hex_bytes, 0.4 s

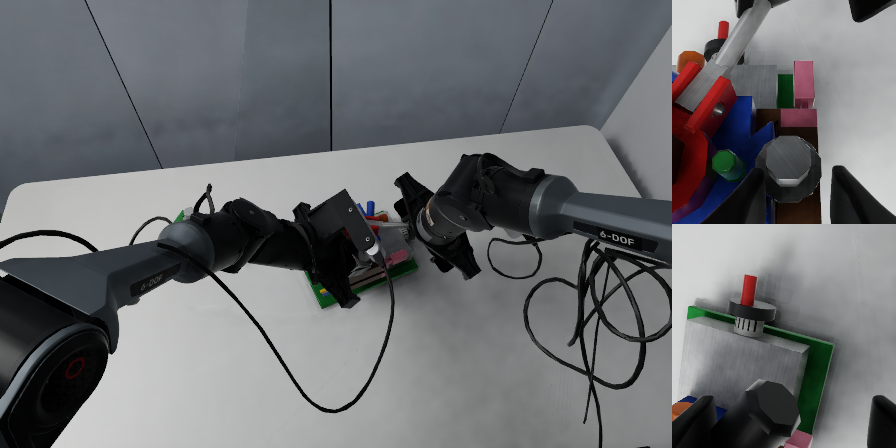R 133 591 371, -4 94 34, 56 31 -77, 66. L 29 590 333, 62 74 28, 42 -1 -91, 30. Camera 710, 0 83 55, 100 0 0

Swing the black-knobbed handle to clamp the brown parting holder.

80380F5A67F48067F455D9167F45A68017DF8048AF
